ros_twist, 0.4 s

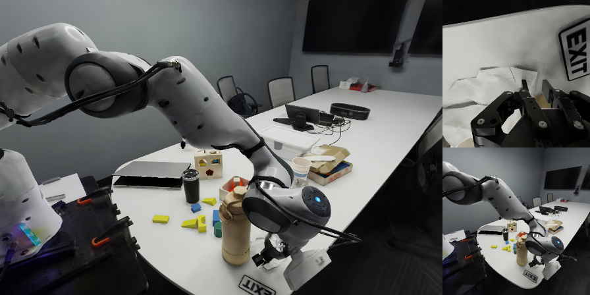R 504 -387 27, 4 34 -94, -99 14 1, 30. Camera 125 -645 640, 57 69 -44, 76 -65 -2

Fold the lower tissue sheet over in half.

twist: {linear: {x: 0.001, y: -0.003, z: -0.001}, angular: {x: 0.00, y: -0.01, z: 0.00}}
gripper: {position: 0.000}
